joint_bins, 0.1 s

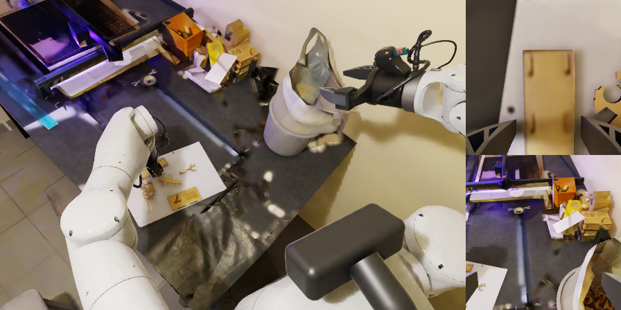R joints -5 27 30 -136 117 52 -11, 361 -309 462, 78 23 -58, 27 -96 -1, 89. L joints 24 -81 0 -36 -15 34 -57, 532 79 13, 3 -13 -99, -97 -22 0, 56. Camera 68 182 940, 38 -35 -86, -43 -89 17

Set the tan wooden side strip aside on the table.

128 128 128 128 128 128 128 253 128 128 128 129 128 127 127 77
